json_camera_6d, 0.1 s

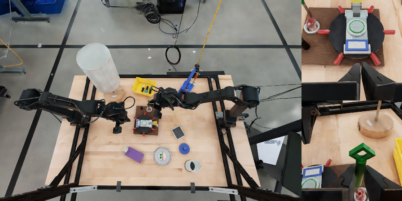R -7 19 852, -83 8 55, 20 -89 42, 10. L -133 120 858, 65 34 68, -3 91 -42, 0. Camera 932, -1 -41 -91
{"right": {"position": [-0.007, 0.019, 0.852], "rotation": [-0.524, -0.452, -0.722, 0.195, -0.889, 0.415], "gripper": 0.010}, "left": {"position": [-0.133, 0.120, 0.858], "rotation": [0.756, -0.259, -0.601, -0.026, 0.906, -0.423], "gripper": 0.000}}

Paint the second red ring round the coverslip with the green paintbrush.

{"right": {"position": [-0.012, 0.044, 0.828], "rotation": [-0.522, -0.455, -0.721, 0.201, -0.887, 0.415], "gripper": 0.000}, "left": {"position": [-0.133, 0.120, 0.858], "rotation": [0.756, -0.259, -0.601, -0.026, 0.906, -0.423], "gripper": 0.000}}
